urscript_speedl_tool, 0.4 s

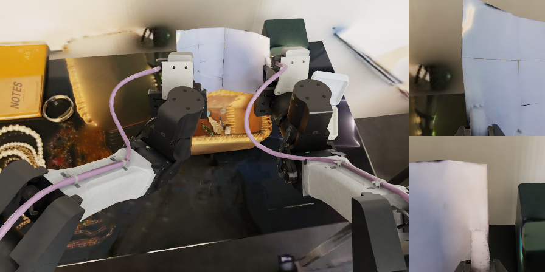R 158 649 475, -19 25 95, 98 7 18, 9. L -13 654 464, 4 24 97, 100 -9 -2, 8. Camera 834, 4 89 45, 100 -5 0

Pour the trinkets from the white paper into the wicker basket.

speedl(in_tool([0.001, -0.004, -0.002, 0.00, 0.01, -0.01]), a=5) # right
rq_move(240) # right
speedl(in_tool([0.002, -0.005, -0.004, -0.01, -0.03, 0.00]), a=5) # left
rq_move(243) # left
